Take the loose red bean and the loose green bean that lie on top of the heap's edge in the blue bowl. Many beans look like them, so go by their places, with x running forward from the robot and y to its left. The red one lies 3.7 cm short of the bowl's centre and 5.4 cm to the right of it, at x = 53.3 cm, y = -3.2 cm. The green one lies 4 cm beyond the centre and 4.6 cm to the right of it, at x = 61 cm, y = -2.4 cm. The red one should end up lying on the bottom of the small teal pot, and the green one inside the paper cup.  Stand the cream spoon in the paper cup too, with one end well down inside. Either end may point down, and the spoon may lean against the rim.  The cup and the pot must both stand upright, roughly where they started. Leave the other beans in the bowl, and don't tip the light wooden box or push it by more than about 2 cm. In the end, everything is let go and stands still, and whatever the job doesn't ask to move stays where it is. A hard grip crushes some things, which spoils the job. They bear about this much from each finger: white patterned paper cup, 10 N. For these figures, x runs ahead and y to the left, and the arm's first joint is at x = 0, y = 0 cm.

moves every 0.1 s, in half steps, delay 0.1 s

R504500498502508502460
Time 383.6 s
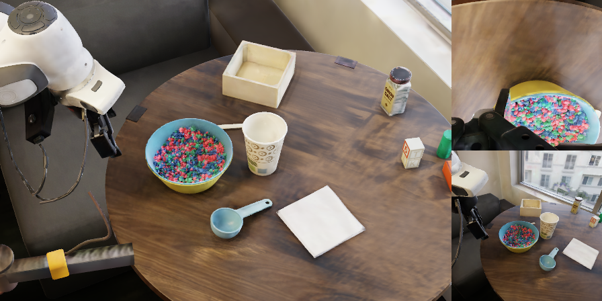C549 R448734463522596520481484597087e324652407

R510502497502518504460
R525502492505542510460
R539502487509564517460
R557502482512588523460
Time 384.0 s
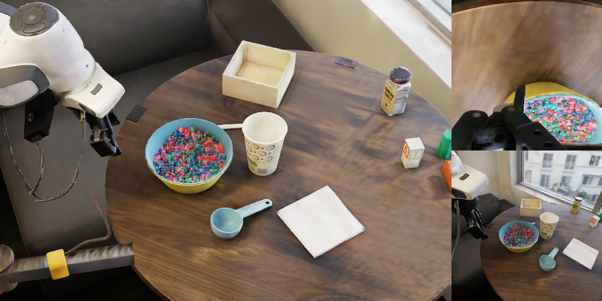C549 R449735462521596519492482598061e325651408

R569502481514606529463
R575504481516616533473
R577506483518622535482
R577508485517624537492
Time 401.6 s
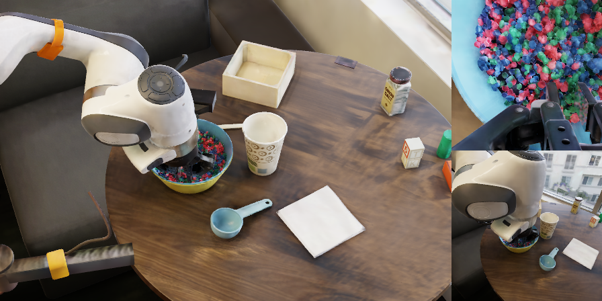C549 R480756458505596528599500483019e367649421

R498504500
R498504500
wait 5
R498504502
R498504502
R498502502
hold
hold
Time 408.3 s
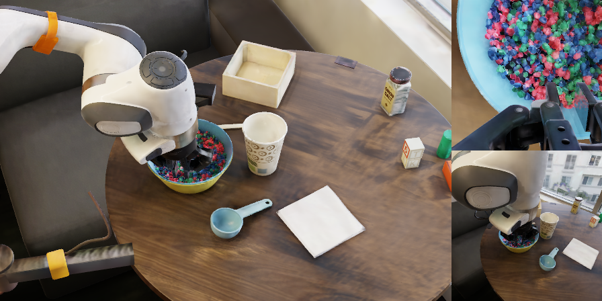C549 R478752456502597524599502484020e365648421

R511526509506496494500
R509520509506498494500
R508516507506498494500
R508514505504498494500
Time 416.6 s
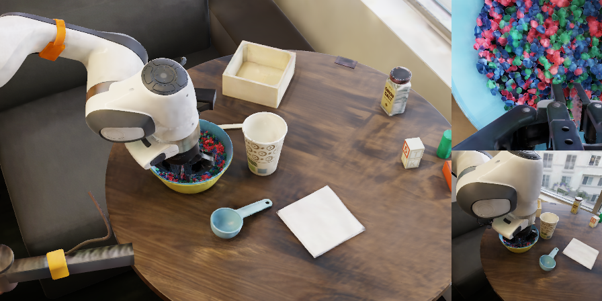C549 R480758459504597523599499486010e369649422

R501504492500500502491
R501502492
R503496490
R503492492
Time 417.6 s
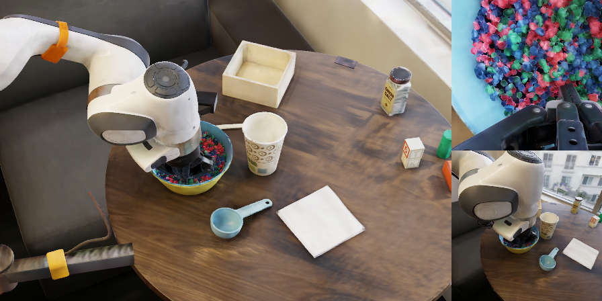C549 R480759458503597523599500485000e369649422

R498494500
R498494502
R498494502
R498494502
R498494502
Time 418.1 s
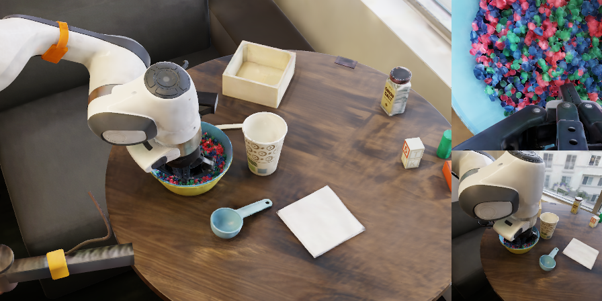C549 R480759458503597523599500485000e369649422

R498496502
R498496502
R498496502
R498496502
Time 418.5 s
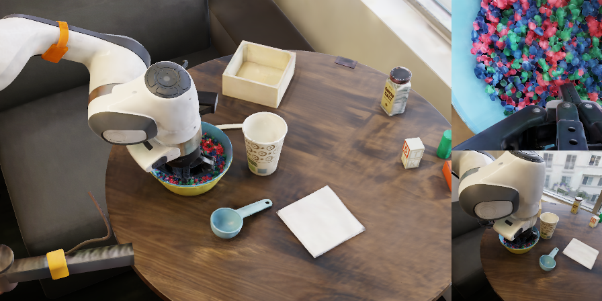C549 R480759458503597523599500486000e369649422

R498496502
hold
hold
hold
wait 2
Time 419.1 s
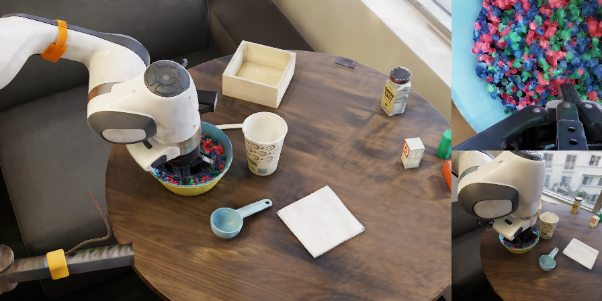C549 R480758458503597523599500486000e369649422

hold
R500494502
R500486502
R500476502
R500468502
R500454500500506500500
R502446500498510500500
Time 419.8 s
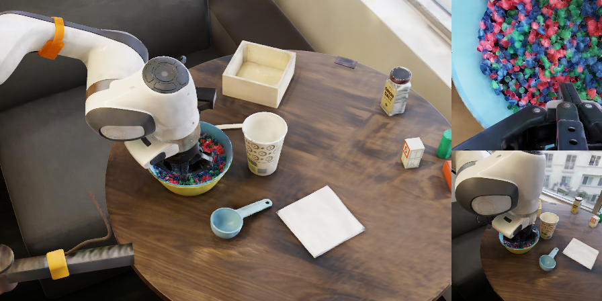C549 R479755457503597523599500486000e367649421

R499442486496516500500
R494444470494522502500
R494456466496522502520
R494468468496520502520
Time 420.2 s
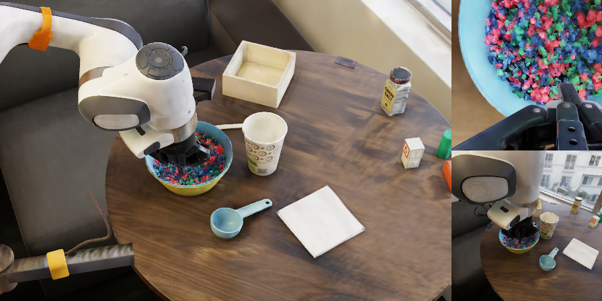C549 R479747455504597522598500481001e363648421

R497484480496514500518
R501496492496510502508
R500504500498508502500
R500506502498506502500
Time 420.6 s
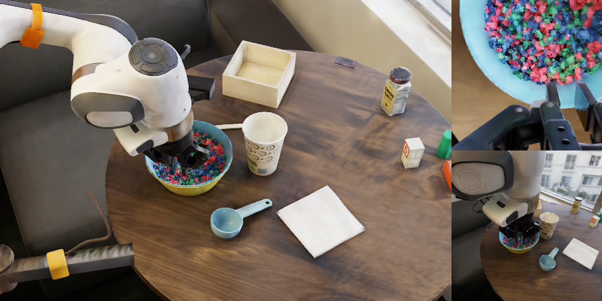C549 R478744451505598521597500477020e360647420

R502506502498506500500
R502506502498506500500
R502504502
R502504502
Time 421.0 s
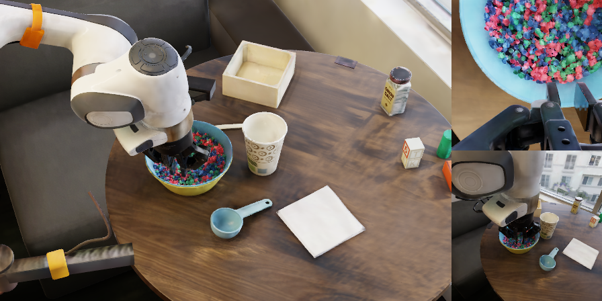C549 R478744451505598520597500475019e360647420

R504504504
R504502504
R504502502
R506502500
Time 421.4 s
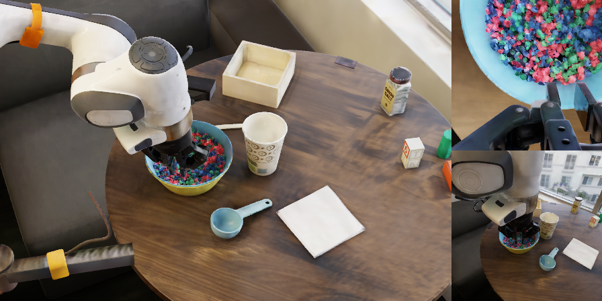C549 R478744451505598520597501474019e360647420

R506502498
R504502498
hold
hold
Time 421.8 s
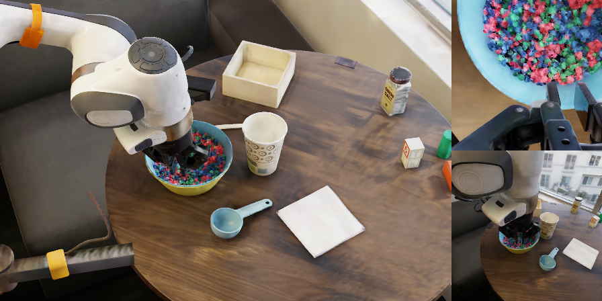C549 R478744451505598520597500474019e360647420

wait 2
R504498502500492500500
R506498504500486500500
R515494509498466500500
R523490514496448500500
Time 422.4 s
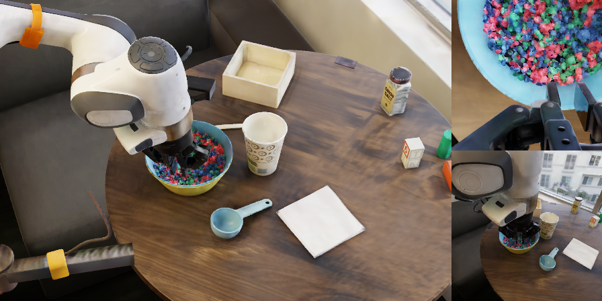C549 R478744451506598519597499477019e360647421

R535486522494424500500
R542486529492410501500
R548486533492400501500
R552490536492394501500
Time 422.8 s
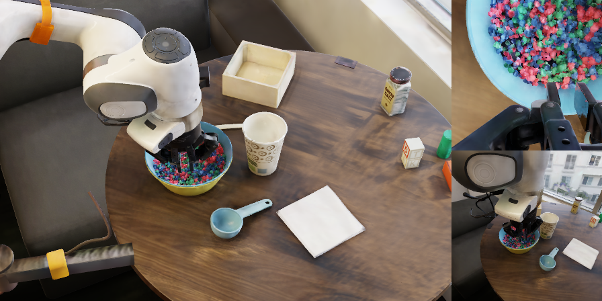C549 R482743453502599517599496511019e365648421

R554494534492394503500
R552496532492396503500
R550498530492404503500
R544498525492412503500
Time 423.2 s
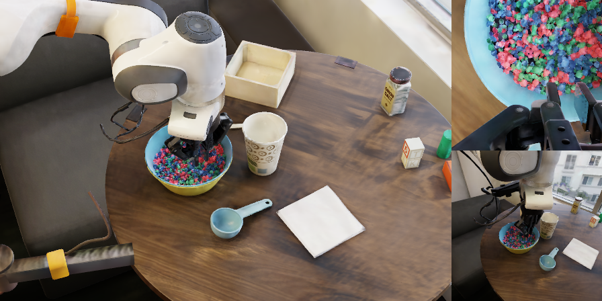C549 R488743457497599511582496558019e375651422

R537498521494428504500
R531498518494440504500
R521496513496454504500
R515496509496466506500
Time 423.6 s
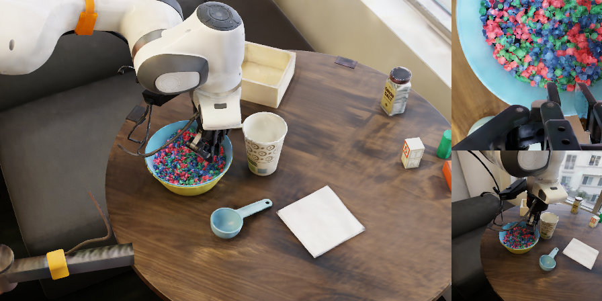C549 R493743460495600506558498582019e383654424

R508494507498478506500
R504494504498486506500
R502494504498490506500
R500494502498492506500
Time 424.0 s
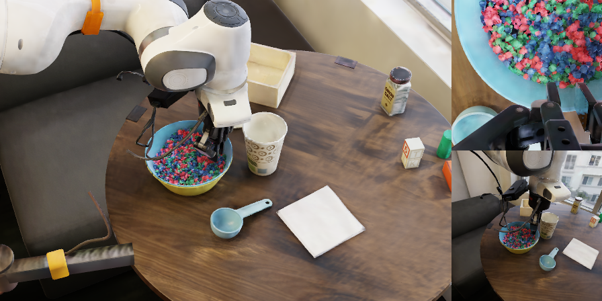C549 R495744461494600505550499586019e385655424

R498494504500492504500
R500494502500494504500
hold
hold
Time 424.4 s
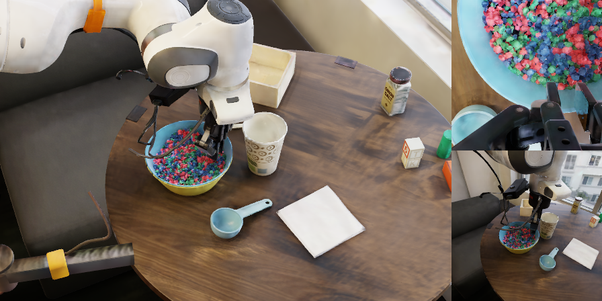C549 R495743461493600504547500588019e386655424

hold
hold
hold
hold
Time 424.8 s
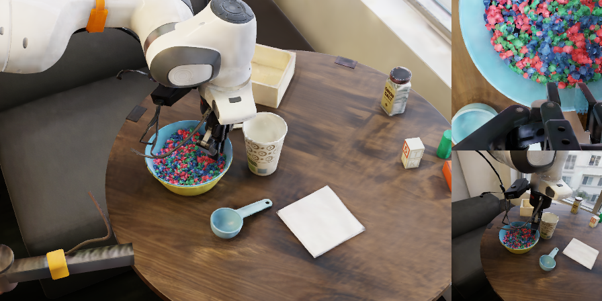C549 R495743461492600504547500588019e387656425

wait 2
R498514502
R496528502
R494550502
R494570500
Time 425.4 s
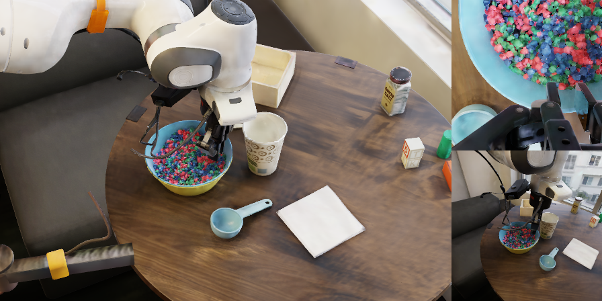C549 R495744461491600504547501588019e387656425

R494570500
R496564500
R496546500
R498534500
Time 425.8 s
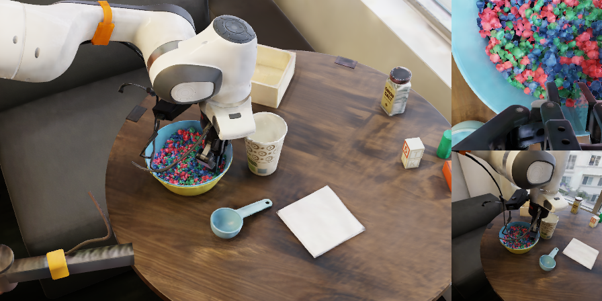C549 R494753461490599504547502588019e389657425

R498520500
R498512500
R500508500
R500508500
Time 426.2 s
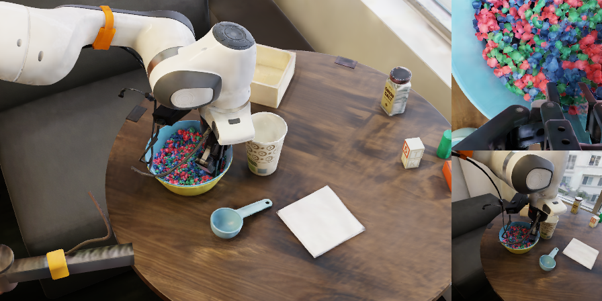C549 R494755461490599504547502588019e389657425

R500508500
R498506498
R496502498
R494500498
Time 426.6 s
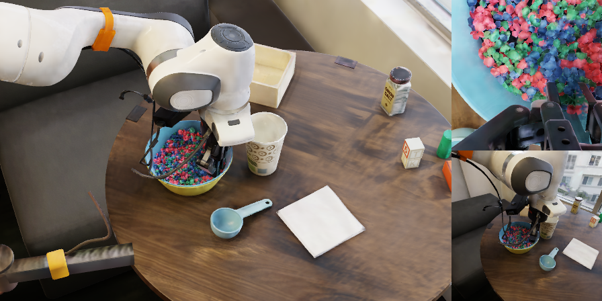C549 R494756461491600504547500588019e389657425

R494500498
R494500498
R494500498
R496500498
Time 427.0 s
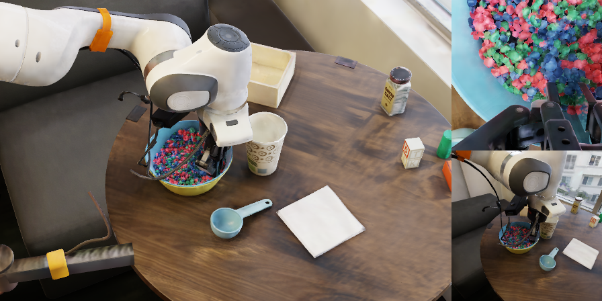C549 R494756461492600504547500588019e388657425

hold
hold
hold
R498500500500500500480
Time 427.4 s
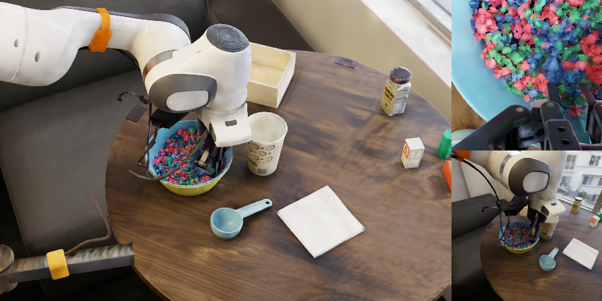C549 R494756461492600504547500588019e388657425

R500500500500500500480
R500500500500500500483
R500500500500500500493
R500498500500500500493
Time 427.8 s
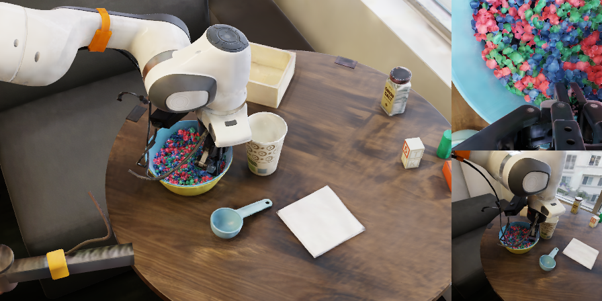C549 R494756461492600504547500588007e388656425

R500498500500500500493
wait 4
R500488500
R500476500
R500442500500496500493
R500412500500494500493
R502382502500474498493
R506364502500456496493
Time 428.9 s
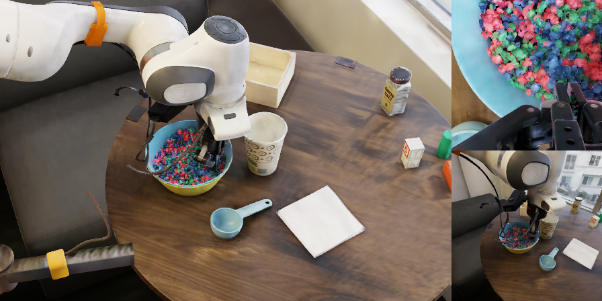C549 R493750461493600504545500589007e386655425

R521378511498442496493
R537396521498436494493
R571434539498432494493
R601464553498428496493
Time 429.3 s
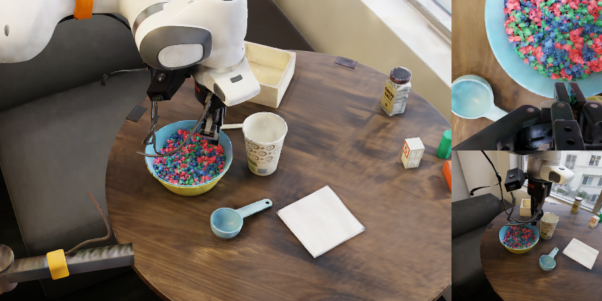C549 R495732461496600502519498598007e384654425

R620492560498430496493
R632508563498434498493
R622520557498446500493
R609524548500456500493
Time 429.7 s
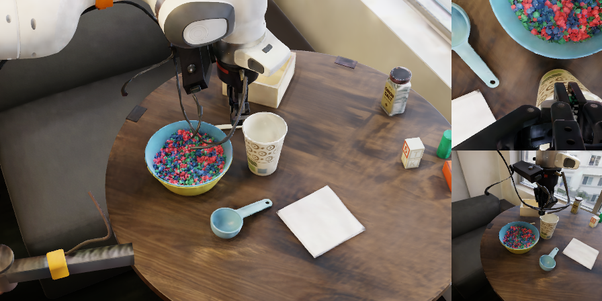C549 R507728468500600500484500599007e393660428

R580524534500470500493
R557522522500482500493
R535512512500492500493
R523502510
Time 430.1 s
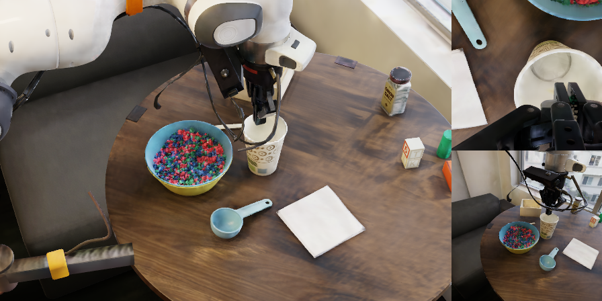C549 R517733473500600500469500595007e404668431

R516496507
R514496507
R512500507
R512502505
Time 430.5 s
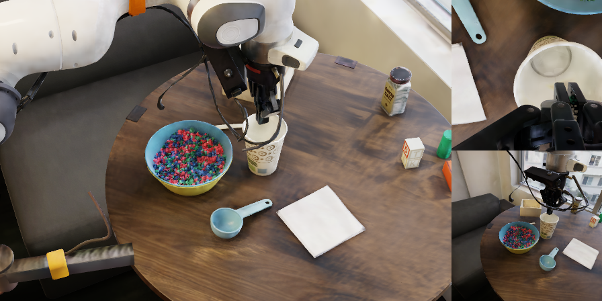C549 R517732473501600500469500595007e405670431

R512502505
R512500503
R508498503
R504496500
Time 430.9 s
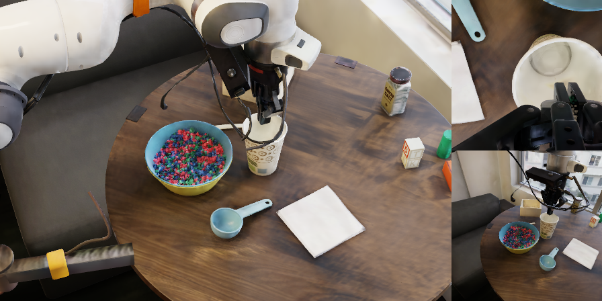C549 R519733474500600499468500595007e407671432

R500496500
R498496498
hold
hold
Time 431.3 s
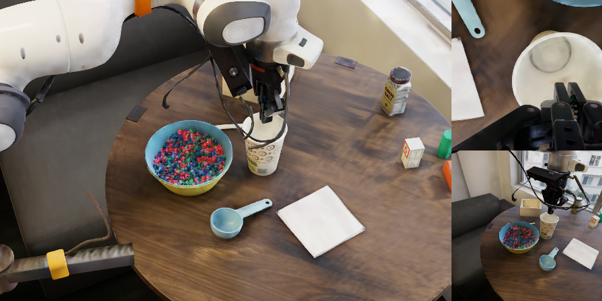C549 R519733474500600500468500595007e407672432

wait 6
R496514500
R496528500
R498554500
R502576500
R504580498
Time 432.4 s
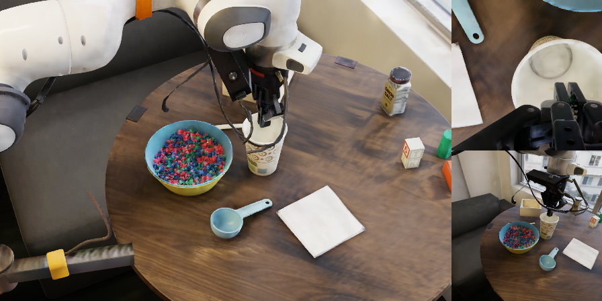C549 R518737474499600499468500595007e407672432

R504574498
R504554498
R506536500
R508520501
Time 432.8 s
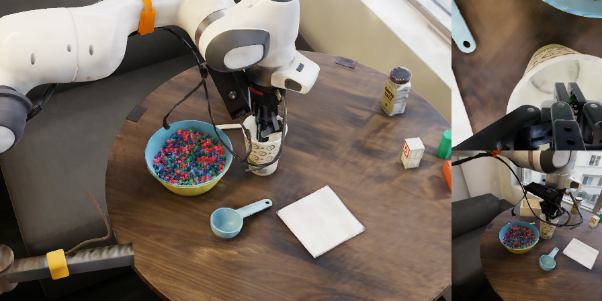C549 R518747474498600499468500595006e407672431

R508508501
R510504499500502496514
R510502499
R510502499
